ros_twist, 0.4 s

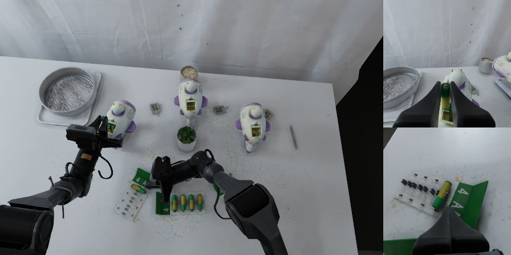R 292 125 13, -20 75 -64, 98 10 -19, 0. L 432 277 187, 99 -5 -16, -6 -100 0, 13. Camera 14 -20 1003, 46 2 -89, 9 -100 2

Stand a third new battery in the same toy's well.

right_twist: {linear: {x: 0.000, y: 0.000, z: 0.000}, angular: {x: 0.00, y: 0.00, z: 0.00}}
right_gripper: {position: 0.000}
left_twist: {linear: {x: 0.000, y: 0.003, z: -0.050}, angular: {x: -0.01, y: 0.01, z: 0.02}}
left_gripper: {position: 0.000}
